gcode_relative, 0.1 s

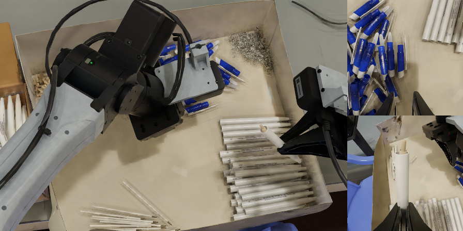R 260 -198 176, 0 85 -53, 96 -15 -24, 8. L 374 -77 60, 6 -41 -91, -99 -13 0, 19. Camera 122 -28 856, 29 -6 -96, -20 -98 0

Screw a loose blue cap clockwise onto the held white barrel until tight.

T1 G91 G1 X0.3 Y-0.4 Z0.6 A0.0 B0.0 C0.0 S0.0
T2 G91 G1 X0.8 Y-1.6 Z-7.5 A0.0 B0.0 C0.0 S19.4
